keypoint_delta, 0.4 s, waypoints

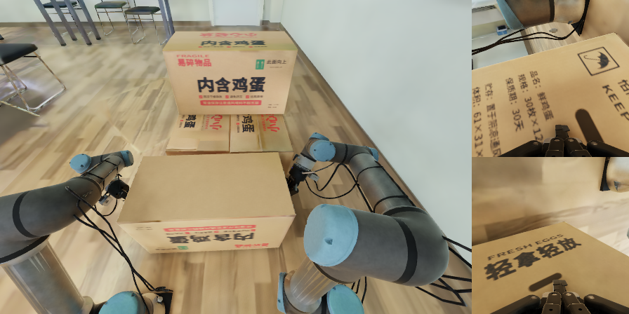R 214 756 444, -45 75 -48, 3 -52 -85, 0. L -424 762 412, 86 18 -48, -1 94 34, 0. Camera 973, 0 73 68, 100 0 0

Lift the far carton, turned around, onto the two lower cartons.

R502483498499498497498503505 L506485499500499500500499500
